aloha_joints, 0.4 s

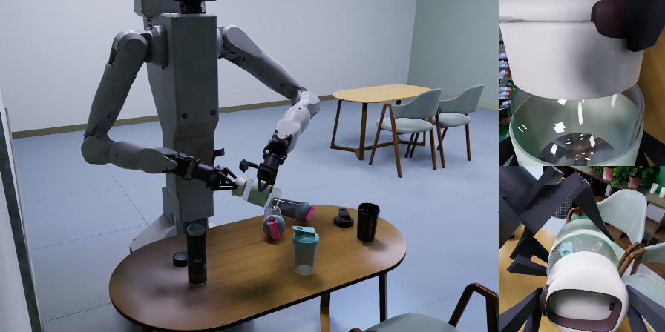R joints 5 -26 24 109 -7 -14 22, 520 -24 325, 65 72 -26, 76 -63 16, 66. L joints 31 45 -59 -101 -26 4 26, 577 37 299, 51 -65 -57, -57 24 -78, 81. Torso joints -233. Base. Head 0 64. Camera 1844 -678 932, -83 44 -34, 47 88 0
[0.532, 0.794, -1.037, -1.771, -0.448, 0.068, 0.453, 0.90, 0.079, -0.456, 0.422, 1.904, -0.122, -0.242, 0.380, 0.74, -0.233, 0.000, 0.000, 0.000, 0.000, 1.125]

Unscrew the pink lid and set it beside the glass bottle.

[0.531, 0.793, -1.037, -1.766, -0.450, 0.063, 0.452, 0.44, 0.069, -0.475, 0.442, 1.898, -0.061, -0.202, 0.376, 0.29, -0.233, 0.000, 0.000, 0.001, 0.000, 1.126]
